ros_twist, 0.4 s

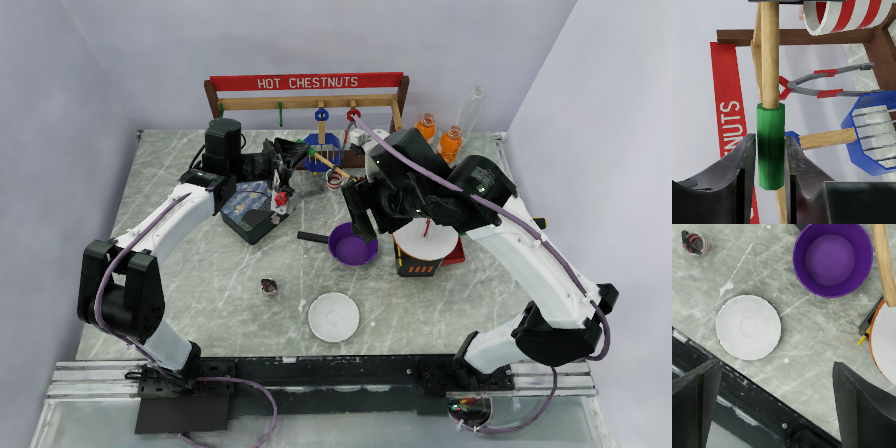R 205 -73 346, 51 39 -77, 57 -82 -4, 63. L 412 55 285, 30 -93 -23, -19 18 -97, 15. Camera -175 17 953, 52 -4 -85, -2 -100 3

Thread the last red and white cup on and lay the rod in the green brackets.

right_twist: {linear: {x: -0.038, y: 0.075, z: -0.097}, angular: {x: 0.08, y: 0.15, z: -0.44}}
right_gripper: {position: 0.064}
left_twist: {linear: {x: 0.057, y: -0.034, z: -0.012}, angular: {x: 0.01, y: 0.03, z: -0.03}}
left_gripper: {position: 0.000}
